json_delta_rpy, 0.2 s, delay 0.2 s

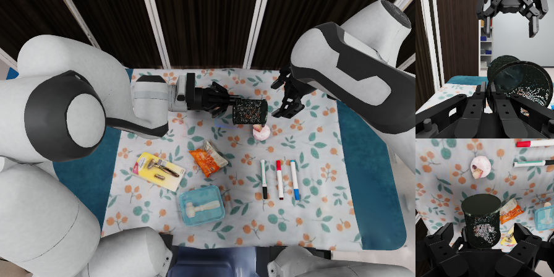R 458 -110 280, -3 39 -92, -100 -4 1, 85. L 496 0 197, 9 -99 -5, -100 -9 2, 5. Camera 98 36 890, 35 5 -94, 11 -99 -2

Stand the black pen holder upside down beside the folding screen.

{"right": {"position": {"x": 0.7, "y": 3.7, "z": -4.7}, "rotation": {"roll": 0.4, "pitch": -0.3, "yaw": 0.9}}, "left": {"position": {"x": -0.5, "y": -0.1, "z": -0.2}, "grip": 0.00}}
